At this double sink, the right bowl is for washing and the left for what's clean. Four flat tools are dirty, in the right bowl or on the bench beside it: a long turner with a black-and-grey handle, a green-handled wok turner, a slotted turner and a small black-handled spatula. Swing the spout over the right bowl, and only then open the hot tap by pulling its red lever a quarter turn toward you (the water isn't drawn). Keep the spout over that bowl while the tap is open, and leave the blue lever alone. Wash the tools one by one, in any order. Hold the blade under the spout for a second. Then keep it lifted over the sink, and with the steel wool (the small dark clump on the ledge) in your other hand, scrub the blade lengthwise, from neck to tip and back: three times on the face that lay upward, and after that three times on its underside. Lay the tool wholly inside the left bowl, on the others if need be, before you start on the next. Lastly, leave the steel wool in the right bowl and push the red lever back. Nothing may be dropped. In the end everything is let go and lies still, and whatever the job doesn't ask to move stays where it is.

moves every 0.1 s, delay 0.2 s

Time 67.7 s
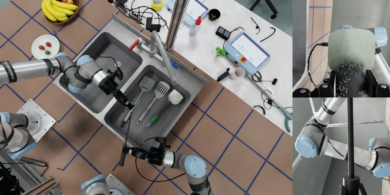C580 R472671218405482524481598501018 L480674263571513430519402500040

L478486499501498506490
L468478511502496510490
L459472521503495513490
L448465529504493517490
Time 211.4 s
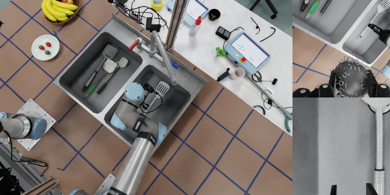C580 R488721276500600500581500441039 L383600321542585469590458506039

R518530474
R509517485
R504509492
R501506496
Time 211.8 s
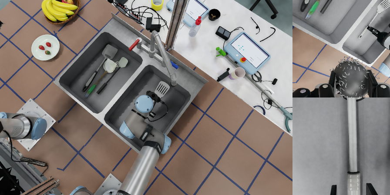C580 R496732266500600500581500441039 L383600321542585469590458506039

R500504498
R500503499
R500503499
R500502499
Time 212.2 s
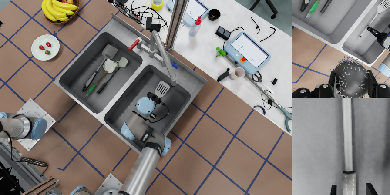C580 R497734265500600500581500441039 L383600321542585469590458506039

R500502500
R499502500
R499502500
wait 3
R499504500500500500508
R499507500500500500508
R499509500500500500508
R499510500500500500508
R499509499
R499509499
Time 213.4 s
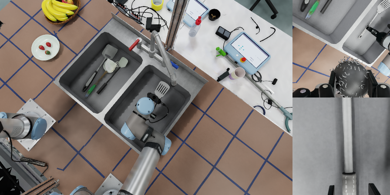C580 R497735265500600500581500441045 L383600321542585469590458506039

R499508499
R499507500
R499507500
R499506500
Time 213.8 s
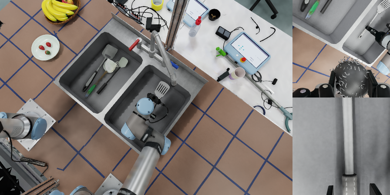C580 R497738264500600500581500441047 L383600321542585469590458506039

R499505500
R499505500
R499505500
R499504500
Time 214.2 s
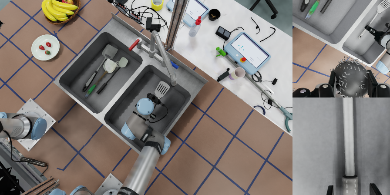C580 R497739264500600500581500441047 L383600321542585469590458506039

R499504500
R499504500
R499504500
R500504500
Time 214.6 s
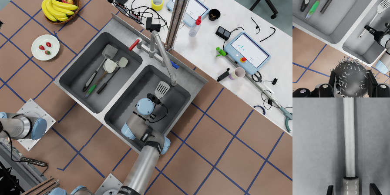C580 R497740264500600500581500441047 L383600321542585469590458506039

R500504500
R500504499
R499504499
R499503499
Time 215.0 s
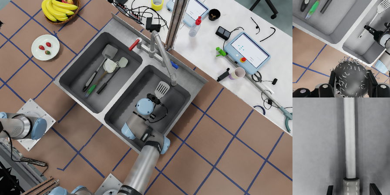C580 R497741264500600500581500441047 L383600321542585469590458506039

R500502500
hold
hold
hold
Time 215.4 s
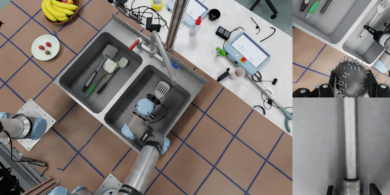C580 R497742264500600499581500441047 L383600321542585469590458506039

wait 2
R500500500500499500460
R500500500500499500460
R500500500500499500460
hold
R500500500500500500466
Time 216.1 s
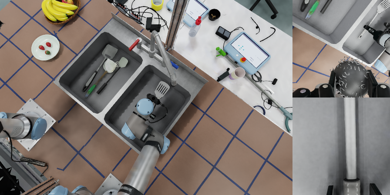C580 R497742264500600499581500441040 L383600321542585469590458506039

R500500500500500500480
R500500500500500500480
R500500500500500500480
hold
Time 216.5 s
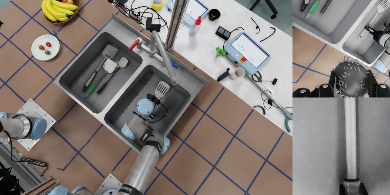C580 R497742264500600499581500442020 L383600321542585469590458506039

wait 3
R499492498
R499485495
R506466486
R515448478
R522435470
R527427465
R529423463
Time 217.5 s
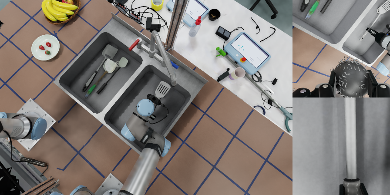C580 R498735262500600499581500442020 L383600321542585469590458506039

R523440471
R523440471500498500490
R523445474500491500490
R525444475501483500490
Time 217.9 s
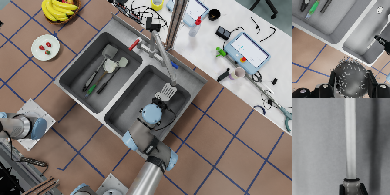C580 R504719254500600499581500442020 L383600321542585469590458506039

R530445478501476500490
R534447481501472500490
R538449485500470500490
R542451488500469499490
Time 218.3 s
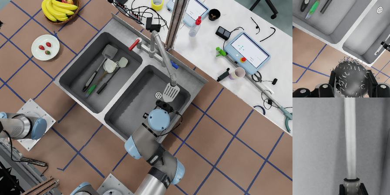C580 R510706248500600500588500452020 L383600321542585469590458506039

R544452490500468499490
R546453491500468499490
R535464493500475500490
R524475495500483500490
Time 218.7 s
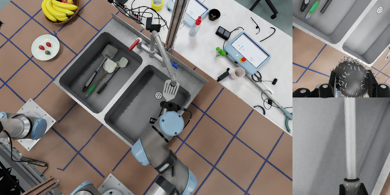C580 R521693245500600500598500479020 L383600321542585469590458506039

R514486496500490500490
R507493498500495500490
R504497499
R502499499
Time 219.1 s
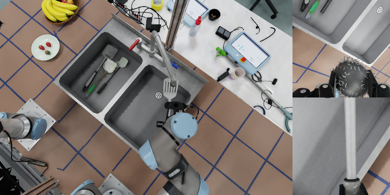C580 R526687244500600500600500492020 L383600321542585469590458506039

hold
hold
hold
L502501501
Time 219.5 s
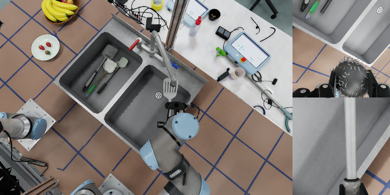C580 R527687244500600500600500494020 L383600320542585469590458506039

L510505503499500502490
L524511507498500504490
L541520510496500507490
L561528511495500510490
L581538509495499512490
L601547502495499514490
L619557492495498516490
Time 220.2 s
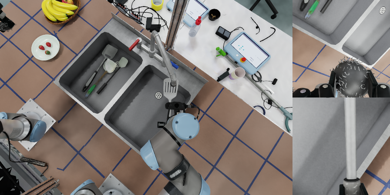C580 R527687244500600500600500494020 L394605323537586466593464508039

L597546490497499513490
L608553478497498513490
L617559463498498514490
L595548467499498511490
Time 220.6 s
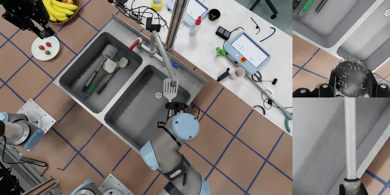C580 R527687244500600500600500494020 L416616322528589463596474510039

L606557452500498512490
L612563436501498512490
L590551446501498510490
L596558431501498510490
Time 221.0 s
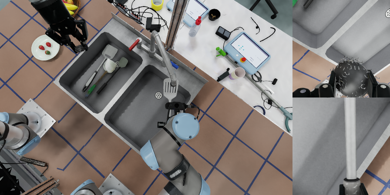C580 R527687244500600500600500494020 L441629313519591462598484512039

L595561421502497510490
L574549435502498507490
L573551427502498507490
L565549427502498506490
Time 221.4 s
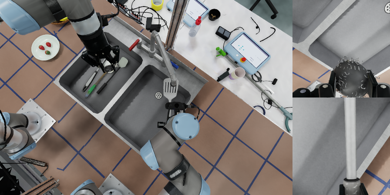C580 R527687244500600500600500494020 L464642298512592463599493513039

L558545429502498506490
L546537441502498505490
L531526459501499503490
L519516475
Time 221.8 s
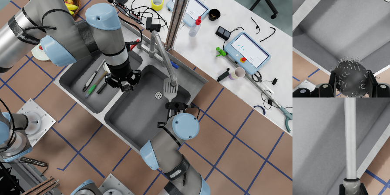C580 R527687244500600500600500494020 L479654281507594465599498515039

L510509487
L505505494
L503502497
L502501499
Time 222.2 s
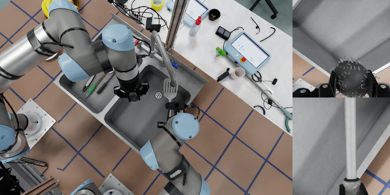C580 R527687244500600500600500494020 L485658273505594466599500516039

L502501499
L501501500
hold
R478490494499496500490
R430472478499487500490
R384459458498479500490
R394463461498480500490
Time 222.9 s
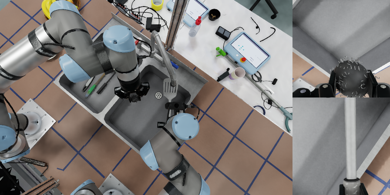C580 R525685243500600500600500495020 L485659272505594466599500516039

R399468458498481500490
R432481469498487500490
R457489479499492500490
R476495488499495500490
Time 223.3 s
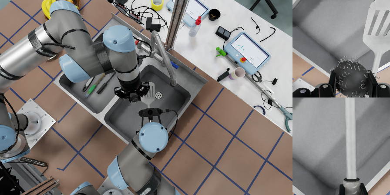C580 R501677235500600499599500510020 L485659272505594466599500516039

R488498493
R495499497
R497500498
hold
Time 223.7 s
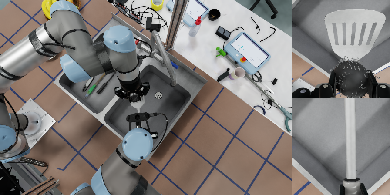C580 R493675231501600498599500516020 L486659272505594466599500516039

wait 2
L501505496
L501510493
L502515490
L502517488
L502517487
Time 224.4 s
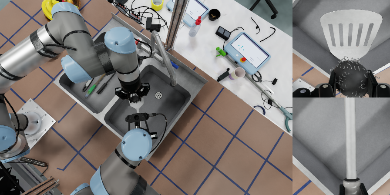C580 R493675231501600498599500516020 L486661272505594466599500516039

L502513490
L501514489
L501514489
L502516488
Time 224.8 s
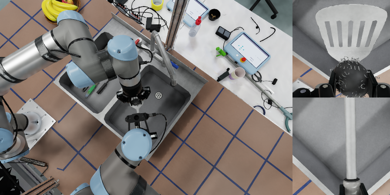C580 R493675231501600498599500516020 L486665269505594466599500516039

L502517487500501500490
L502518487
L501514489
L501513492498501499490
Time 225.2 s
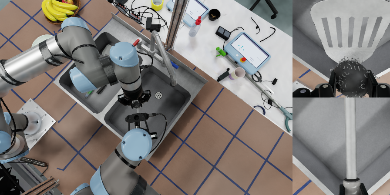C580 R493675231501600498599500516020 L487669266505594466599500515039

L500513495495501499490
L499511503495500498490
L498509511495500499490
L497508518497500499490
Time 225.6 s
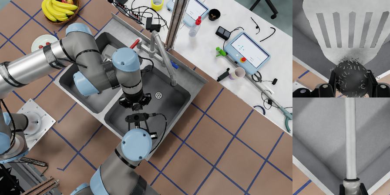C580 R493675231501600498599500516020 L487674264505593463599501514039

L497505517
L497501518
L497499519
L497496521
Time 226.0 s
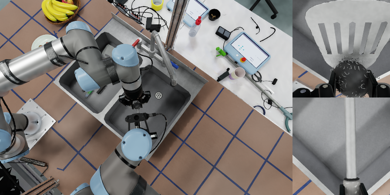C580 R493675231501600498599500516020 L487675267506592461599500515039

L497493523
L496492524499500500490
L496491525
L496491525
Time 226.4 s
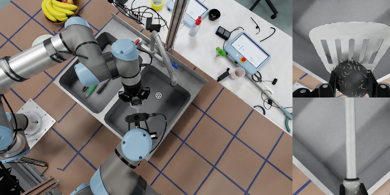C580 R493675231501600498599500516020 L486674271505592461599500514039

L497492522
L497492522
L497493522
L496492523
